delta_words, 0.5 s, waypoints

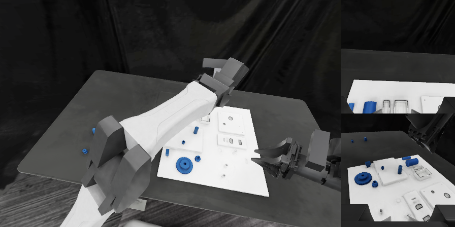R 300 442 179, -74 35 57, 58 -10 81, 30. L 166 414 394, 15 59 79, 99 -6 -15, 47. Camera 548, 4 79 61, 100 -5 0

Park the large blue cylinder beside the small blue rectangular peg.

R right 91 up 8 near 85 tipnear 16 cw 13 tipright 7 close 1 L left 63 down 14 away 24 tipnear 5 ccw 2 tipleft 1 open 1
